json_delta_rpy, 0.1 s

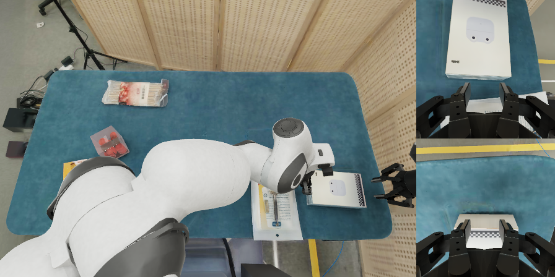R 357 -599 84, 2 26 -96, -100 5 0, 42. L 369 -357 85, -24 -45 -86, -97 5 24, 42. Camera 223 -28 847, 37 1 -93, 2 -100 0

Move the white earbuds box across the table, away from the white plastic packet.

{"left": {"position": {"x": 0.2, "y": -0.4, "z": -0.2}}}
